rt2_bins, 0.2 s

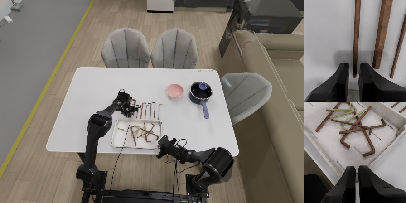R 203 -80 54, 48 50 -72, 72 -69 0, 2. L 429 152 12, -1 0 -100, -2 -100 0, 14. Camera -140 -42 1045, 56 2 -83, 4 -100 0

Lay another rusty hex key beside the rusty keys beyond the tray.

0 128 128 128 128 128 128 247 128 128 132 127 127 128 213
